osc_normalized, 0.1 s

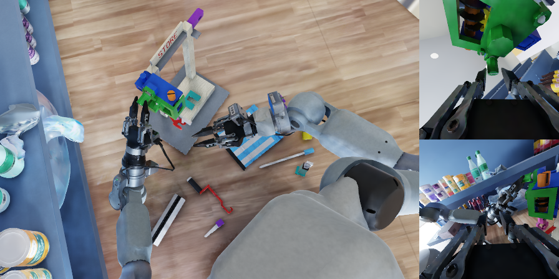R 343 -143 399, 54 82 -17, 76 -56 -33, 28. L 523 -113 412, 39 -66 64, 91 16 -39, 34. Camera 116 44 1433, 19 -20 -96, -72 -69 0

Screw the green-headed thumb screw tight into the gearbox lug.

[0.000, 0.000, 0.000, 0.000, 0.000, 0.000, 0.43, -0.007, -0.003, 0.006, -0.018, 0.103, 0.001, 0.32]
